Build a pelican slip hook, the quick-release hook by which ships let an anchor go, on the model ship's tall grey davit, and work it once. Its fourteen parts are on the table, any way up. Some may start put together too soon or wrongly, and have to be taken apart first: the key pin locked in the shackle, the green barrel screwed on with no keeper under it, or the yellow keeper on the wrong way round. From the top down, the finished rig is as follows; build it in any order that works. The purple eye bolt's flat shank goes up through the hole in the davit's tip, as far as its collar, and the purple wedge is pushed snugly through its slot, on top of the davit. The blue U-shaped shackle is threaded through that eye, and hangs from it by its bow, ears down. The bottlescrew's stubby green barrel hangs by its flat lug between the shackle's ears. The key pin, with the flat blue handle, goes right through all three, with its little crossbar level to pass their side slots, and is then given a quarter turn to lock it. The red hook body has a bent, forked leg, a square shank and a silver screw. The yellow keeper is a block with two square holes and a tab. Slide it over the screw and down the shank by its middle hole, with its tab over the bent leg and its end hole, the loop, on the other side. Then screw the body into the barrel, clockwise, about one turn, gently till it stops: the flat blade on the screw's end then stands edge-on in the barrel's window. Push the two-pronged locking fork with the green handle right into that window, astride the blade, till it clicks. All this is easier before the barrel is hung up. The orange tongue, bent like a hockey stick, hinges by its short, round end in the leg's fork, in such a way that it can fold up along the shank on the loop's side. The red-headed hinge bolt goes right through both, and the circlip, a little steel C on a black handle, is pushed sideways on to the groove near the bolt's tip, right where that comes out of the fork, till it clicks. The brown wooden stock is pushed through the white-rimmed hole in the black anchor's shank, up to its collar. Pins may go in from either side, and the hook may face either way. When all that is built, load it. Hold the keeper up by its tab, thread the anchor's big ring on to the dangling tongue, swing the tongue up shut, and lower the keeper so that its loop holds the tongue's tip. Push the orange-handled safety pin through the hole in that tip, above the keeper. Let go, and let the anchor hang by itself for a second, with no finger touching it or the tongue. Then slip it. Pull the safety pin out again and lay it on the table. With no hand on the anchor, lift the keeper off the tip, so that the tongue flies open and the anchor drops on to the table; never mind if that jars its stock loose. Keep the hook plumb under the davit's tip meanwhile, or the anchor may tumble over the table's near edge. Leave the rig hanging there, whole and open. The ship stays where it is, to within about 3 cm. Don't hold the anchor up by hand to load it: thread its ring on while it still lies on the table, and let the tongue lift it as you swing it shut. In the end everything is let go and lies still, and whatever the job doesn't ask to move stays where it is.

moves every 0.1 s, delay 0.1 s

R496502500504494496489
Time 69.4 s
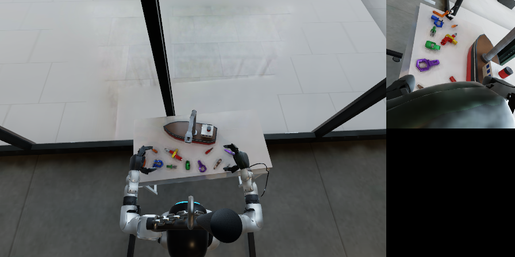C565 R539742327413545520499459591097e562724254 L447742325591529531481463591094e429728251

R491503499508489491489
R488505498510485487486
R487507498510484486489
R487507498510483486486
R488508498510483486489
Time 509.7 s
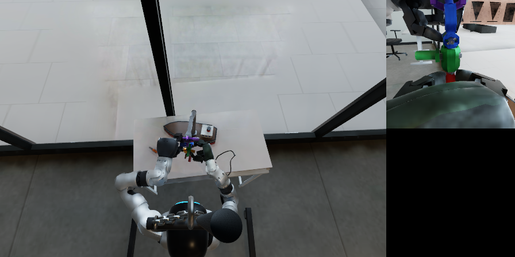C565 R493717328402507520520499598012e540730275 L485703329559572537518444581015e432694286

L501500500525501498490
L501500500525501498490
L501500499525501498490
L501500499525501498490
L501499499525500498490
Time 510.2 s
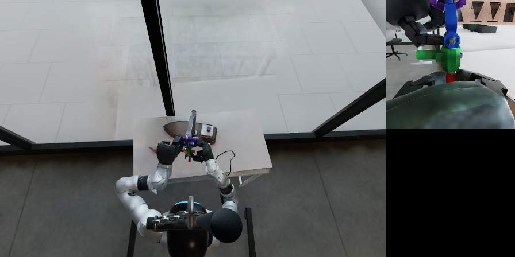C565 R493717328402507520520499598012e540730275 L485703329562549561515416553015e430702283

L501499500525500498490
L501499500525500498490
L501499499526501498490
L501499499526501498490
L501498499525501498490
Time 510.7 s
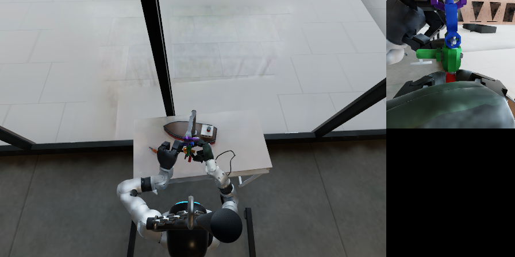C565 R493717328402507520520499598012e540730275 L485703330564524573511403523015e430708282

L501498498525500498490
L501498498517500499490
L501499498509501500490e503509497
L501499498503501501490e500506497
L501498498
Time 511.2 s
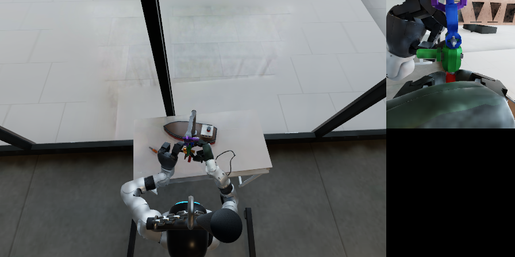C565 R493717328402506520520499598012e540730275 L485703330564504577508400499015e433712281

L501498498
L501499498
L501499498
L501499498
L500499498
L500500498
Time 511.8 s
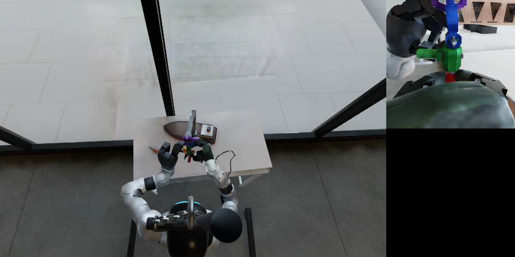C565 R493717328402506520520499598012e540730275 L485703330564504577508400498015e433713280

L499500498501500500523
L499500498501500500523e500509494
L499500499501500500518e500509494
R502499503 L498501501500500501511
R502499503 L498501501500500501508
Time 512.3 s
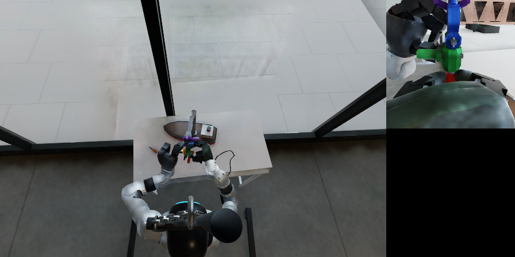C565 R492718327402506518518500598012e540730275 L485702329565502576507400497024e433715279

R502499503 L499503501499499501507
R502499502 L499503501499499501506
L499503501499499501505
L499502501499499500505
L499502501499499500505
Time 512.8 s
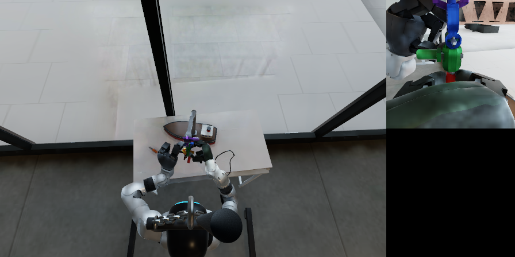C565 R492718328402506518518500598012e540730275 L485703329565503576508400497027e432715279

L499501500500500500505
hold
hold
hold
hold
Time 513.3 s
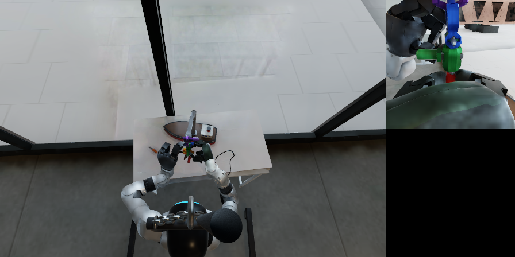C565 R492718328402506519519500598012e540730275 L485703329565503576508400497027e431715277

L489499490
L479499480
L472503478497498504500
L474507483493496508500e477493472
R500500500500501499492 L477514493490494512500e483493477
R500501500500501498492 L482516499490493514500
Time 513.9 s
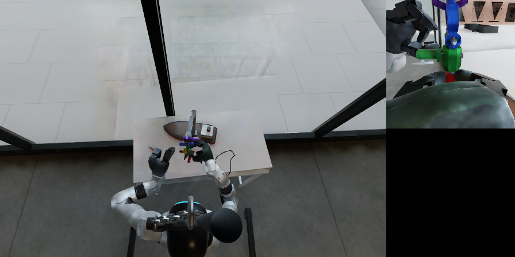C565 R493718328402506519519500598012e540730276 L473707323559516579518402507027e423712270

R500501499500502497492 L485518504490493515500
R500501498500502496492 L485522505488492515500
R499501498500502496492 L486526506487492516500
R500501499500502496492 L486526507487491517500
Re503497502 L486526508487491517496
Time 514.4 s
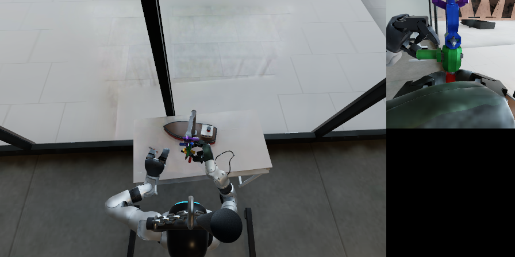C565 R493718328403511522522499598012e539730276 L467715325545539580537410523027e420709267

Re505497502 L485527509487491517500
R497501498 L485527510487491517500
R497501498 L485526510487491517500
L484527510488490518500
L485528509488490518500
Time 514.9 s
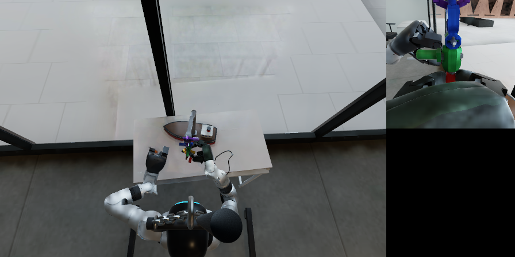C565 R493718328403512523523498597012e540729277 L461726330520564574554430546027e421706270

L485528510488490518500
L485528510487491517500
L485529510487491517500
Re506497501 L484529510487490518500
Re507496501 L485529511488490518500
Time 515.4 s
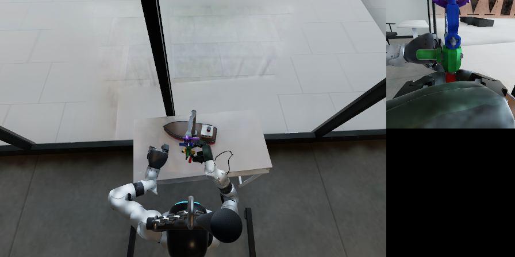C565 R493718328404513523523498597012e540729277 L456738334493578562562455564027e424706275

L483529511488490519500
L483529512488490518500
L483529513488491518500
L483531512488491518500
L484529511489491517500
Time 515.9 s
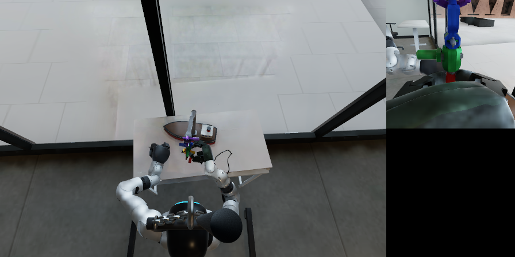C565 R493718327403513523523498597012e542728277 L452750338468583546562481576027e430708281

L486522509492493513500
L487518507495495509500e511511503
L488515506497496506500
L492512506498497505500
L493509506499498504500
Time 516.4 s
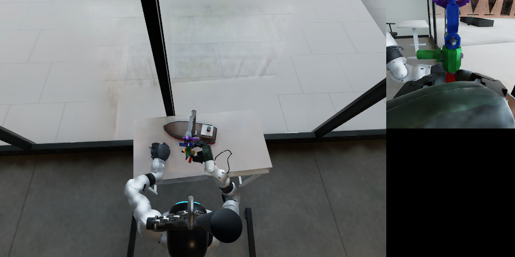C565 R493718328403512523523498597012e542728277 L448760341453581535558498582027e437713284

Re506497501 L494508504499498503500
Re506497501 L494508503499498503500
L494507503499498503500
L494507503499498503500
L494507502499498502500
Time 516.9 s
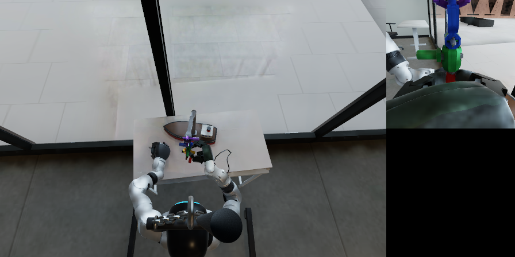C565 R493718328403512523523498597012e543727277 L446764343449579533557502582027e440716284

L495504502
L495501501
L497500501
L498500501
L497500501
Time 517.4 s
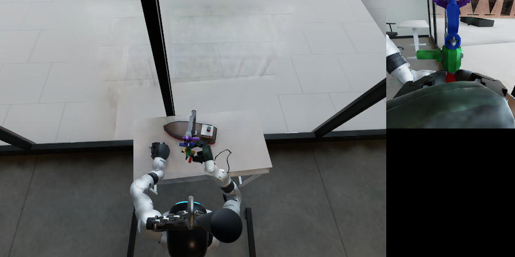C565 R493718328403512523523498597012e543727277 L446765343448579532556503583027e441717284

L497500501
L498500500
hold
hold
hold
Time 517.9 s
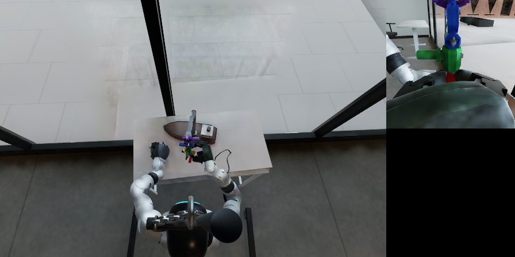C565 R493718328403513523523498597012e543727277 L445765343447579532555503583027e442717284

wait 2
L499503501
L498508501
L497507501
L497507501
L497507501
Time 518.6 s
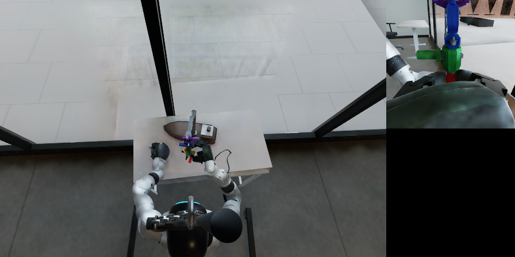C565 R493718328403513523523498597012e543727277 L445767344447579532556503583027e443719284

L498509500
L497508499
L496507500
L497506500499499501493
L498505499499500500493
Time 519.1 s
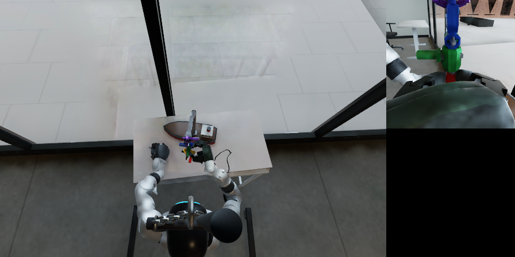C565 R493718328403513523523498597012e543727277 L445770344447579532555503583027e446720284

L497504499499500501487
L499505498499500500489
L498504499500499500482
L498503499500500500486
L498502499499500500494
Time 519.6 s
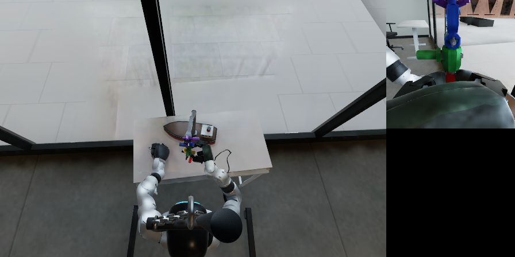C565 R493718328403513523523498597012e543727277 L444771344447578533555503583010e447721283

L499502498499500500495
L500502498499500500495
L499502498
L498501499
L499501499
L500502499
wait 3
L501486498
L501471498
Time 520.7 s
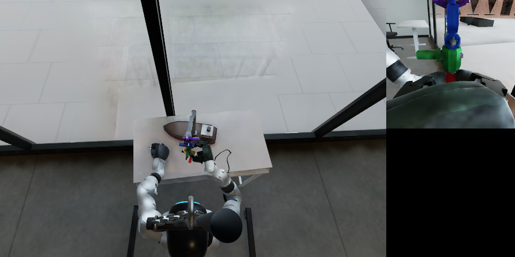C565 R493718328403513523523498597012e543727277 L443771343446579530554504584010e444720283

L508461492504505493495
L523461488508510485495
L528467484510512481495
L528467486512511480495
L528471486512512479495
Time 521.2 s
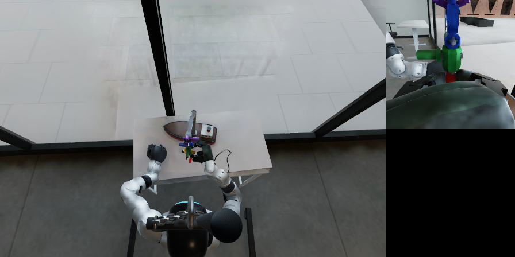C565 R493718328403513523523498597012e543727277 L446758337462584539561491579010e431711280

L526470487513512479495
L522470487513510480495
L522470487513510480495
L522470487513510479495
L522471487513510479495
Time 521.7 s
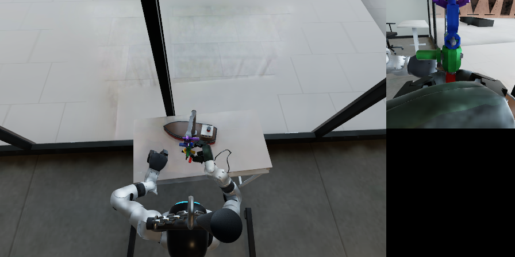C565 R493718328403513523523498597012e543727277 L453750329490585552565466568010e424709273

L522471487513510479495
L521472487513510480495
L520472487513510480495
L520472487513510480495
L520473487513510480495
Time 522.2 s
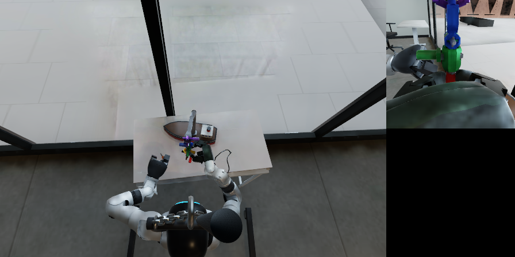C565 R493718328403513523523498597012e543727277 L460742322521576562559439554010e421710266

L520474486513510480495
L519474486513510480495
L519475485512510481495
L519475485512510481495
L520476485512511480495
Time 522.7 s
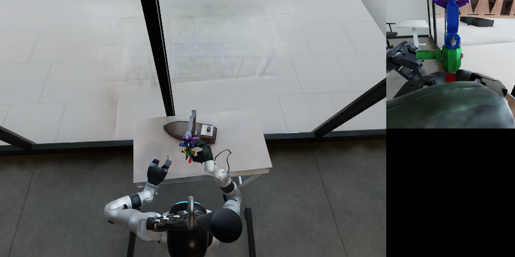C565 R493718328403513523523498597012e543727277 L468734315551554567543417534010e420712262

L519476486512510480495
L519477486511510480495e505515491
L517479487511509481495e506517490
L518478487513510481495
L517476490514510482495
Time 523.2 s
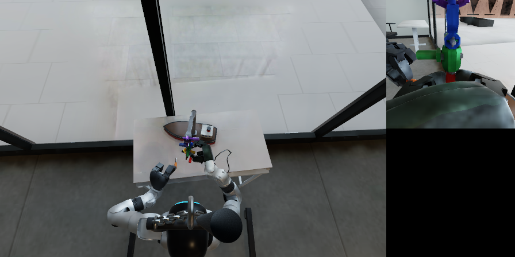C565 R493718328403513523523498597012e543727277 L477727309572527563521404518010e422718259

L518478490512510481495
L514483497509507486495e513517498
L510488503507504491495e512516497
L504491507505501496495
L503491508505501497495
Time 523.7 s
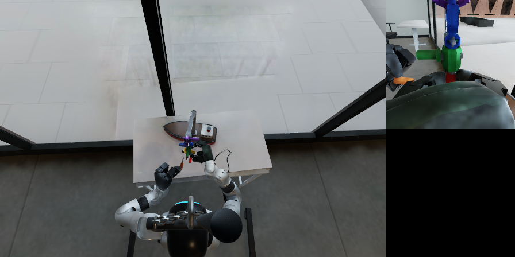C565 R493718328403513523523498597012e543727277 L482722308581507558503400507009e427724259

L504492507504501497495
L504493507503501496495e509510499
L503493506503501496495e510511496
L502493504504501498495
L500493502503500500495
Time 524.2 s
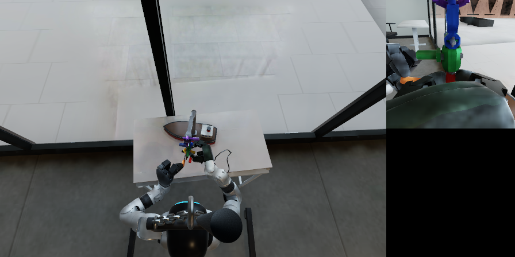C565 R493718328403513523523498597012e543727277 L484721311583503556500400505009e430727260

L499495500
L500494499
L500494498503500498495
L500494498503500498495
L500495499
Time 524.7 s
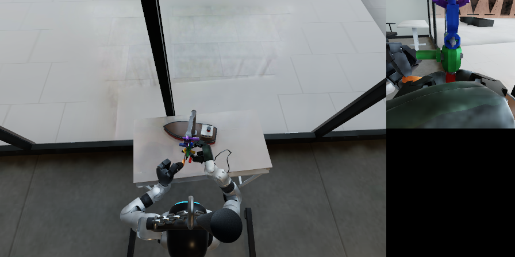C565 R493718328403513523523498597012e543727277 L484721311582502556500400504009e430727260

L500497499
L500498499
hold
hold
hold
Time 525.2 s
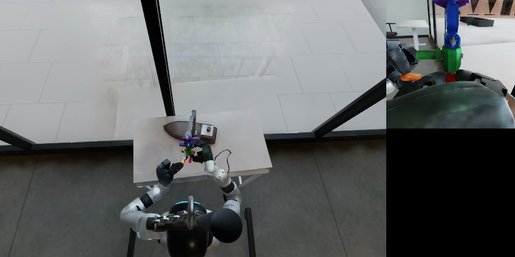C565 R493718328403513523523498597012e543727277 L484720311583501556499400503009e431727260

hold
L499502501504500500495
L498503502508500499495
L497506503510500499495
L497506502511501499495e511509500
L499505504507501500495e511510498
L499502507504500501495
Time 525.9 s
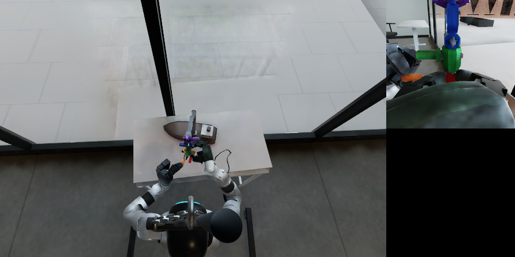C565 R493718328403513523523498597012e543727277 L484721312583490555495401490009e433729261

L499501508
L500501506
L500501504e504503499
L500501502e504503498
hold
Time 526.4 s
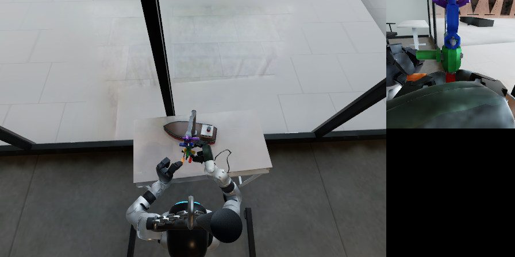C565 R493718328403513523523498597012e543727277 L484721313583490555496401488009e435731261

hold
L500502501
hold
hold
hold
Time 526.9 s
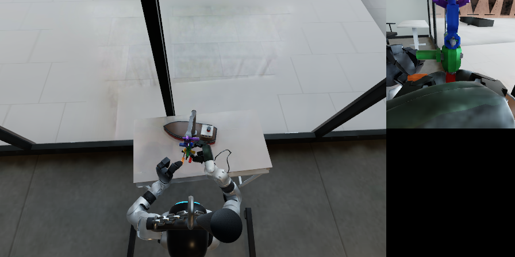C565 R493718328403513523523498597012e543727277 L483721314583491555497401488009e436731260

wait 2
L501500501
L501500502500501500495
L501500505
L501500507e509505501
L501500506e510506499
L499499507
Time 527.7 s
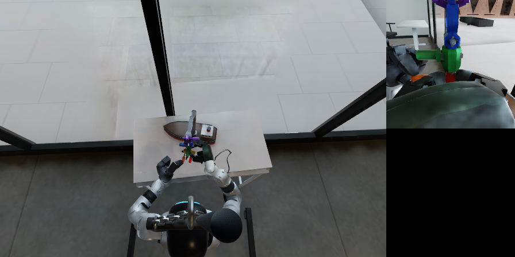C565 R493718328404513523523498597012e543727277 L484722315583491555496401489009e437731261

L500500507
L500500506
L501500507
L501500507e510504502
L501500507e511505501
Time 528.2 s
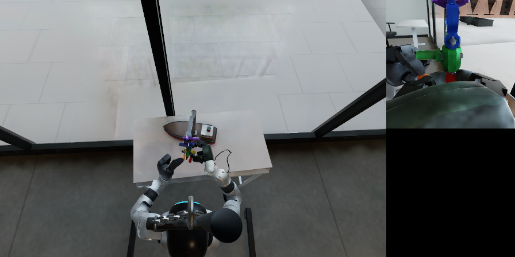C565 R493718328404513523523498597012e543727277 L484722318583491555497401488009e439732262

L500500506
L501500507
L501500506
L501499505
L501499504
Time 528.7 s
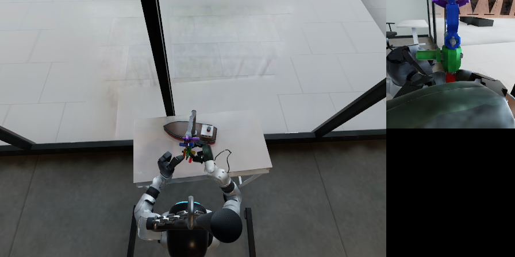C565 R493718328404513523523498597012e543727277 L485722321583491555497401489009e442733263

L501499505e509503501
L501499506e510504501
L500499505
L499500501
hold
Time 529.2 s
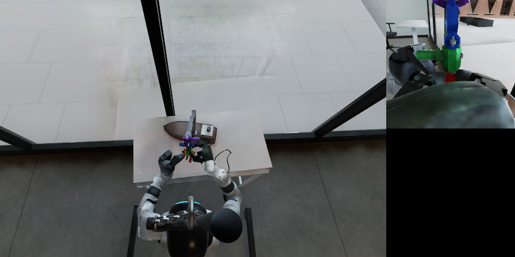C565 R493718328404513523523498597012e543727277 L485721322583491554496401489009e445734264

hold
hold
R500500500500500500521 L500500500501500500523
R500500500500500500521 L500500500501500500523
R500500500500500500516 L500500500500500500518
R500502500500500499510 L500499500501500500511
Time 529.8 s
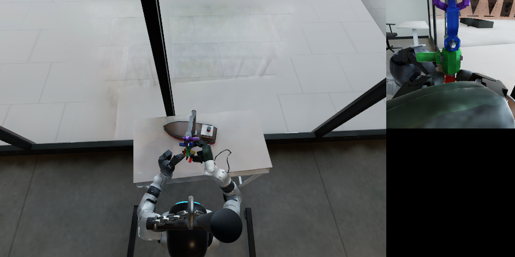C565 R493717328403512523523497597019e543727277 L485722322583492555497401489017e445734264

R500503500500500499508 L500499500501500499508
R500502500500500499506 L500499500500500499506
R501502500499500499505 L501500500500500500505
R502502501499500499505 L501500500500500500505
R502502501500500499505 L501500500500500500505
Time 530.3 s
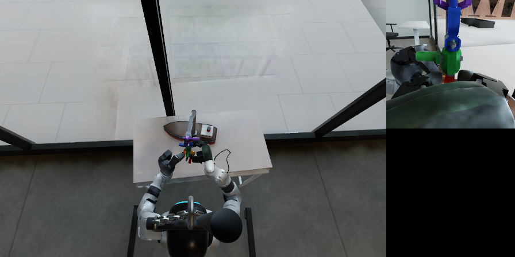C565 R493718327403512522522498598022e543727277 L485721322583491555497401488020e445734264

R501500501500500500505 L501500500500500500505
L500500500500500500505
L500500500500500500505
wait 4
R504500499 L495501496
R507499498 L490501493
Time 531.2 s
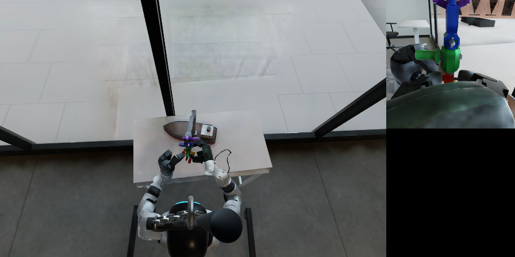C565 R493718328403513522522498598022e544727277 L485722322583491555497401488021e444734264

R508498498 L487501491
R507498497 L488499493
R505500497 L491499495
R506500497 L494499497
R507499497 L496499499e505504495
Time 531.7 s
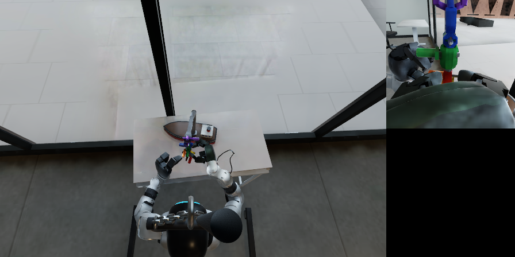C565 R496717327403513523523497597022e546727276 L482722319584492554498401488021e442734261

R508499497 L497499499e507504495
R508499497 L497500500
R506499497 L497502500
R503499498
R502500498
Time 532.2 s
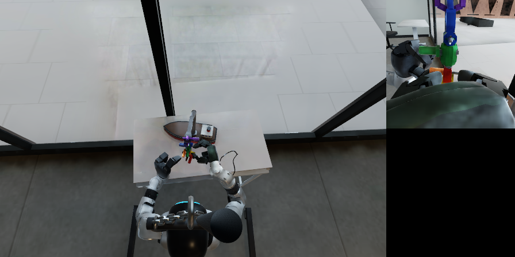C565 R499717327403512523523497597022e548727275 L481722319583491555497401488021e443735260

R501501499
hold
hold
hold
R507488498507499500500
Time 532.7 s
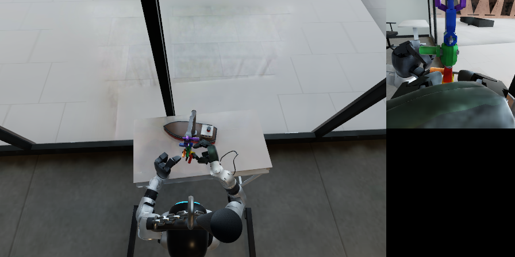C565 R499717327403513523522497597022e550726274 L481722319583491555497401488021e443735260

R514476497514497499500
R518467497519496498500
R517463499521496498500
R517462499522496498500
R517462499522496498500
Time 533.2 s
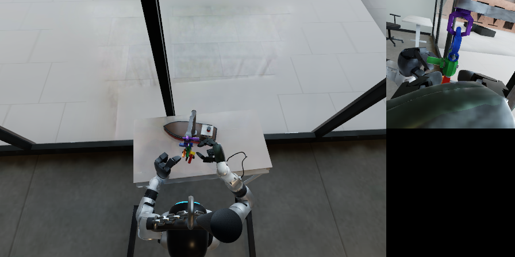C565 R505705325402511519516474595022e557721272 L481722319583491555497401488021e443735260

R517461499522497499505
R516462499522497499505
R515463500522497498505
R515464501522497498500
R511463502522497498500
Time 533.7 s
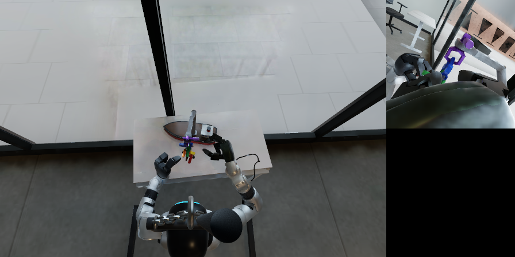C565 R511692324401508515509448585023e562717269 L481722319583491555497401488021e443735260

R508463502522497498500
R500474503516499498500
R496487503509501499500
R492496504504501499500
R492498504
